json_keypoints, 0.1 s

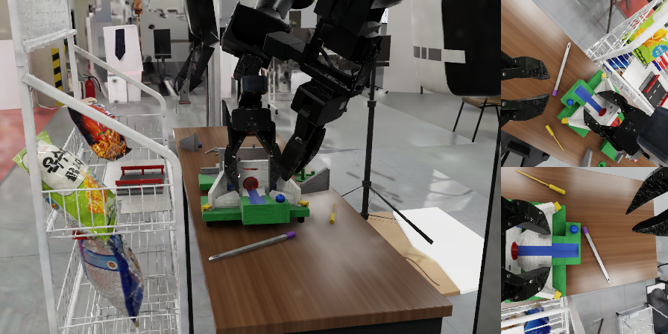R 475 44 82, 4 40 -92, 99 -10 0, 61. L 438 183 162, 21 -36 -91, -78 -62 7, 26. Camera 698 1046 438, -20 -94 -29, -98 21 0
{"right": {"points": [470.5, -4.5, 191.3, 435.3, 47.7, 81.5, 515.4, 39.6, 81.5]}, "left": {"points": [412.5, 226.7, 271.2, 419.5, 168.9, 163.8, 455.5, 197.2, 160.8]}}

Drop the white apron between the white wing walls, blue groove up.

{"right": {"points": [469.6, -5.5, 190.1, 427.2, 48.0, 80.6, 521.7, 38.5, 80.5]}, "left": {"points": [412.3, 226.7, 271.3, 419.4, 169.0, 163.9, 455.2, 197.0, 160.9]}}
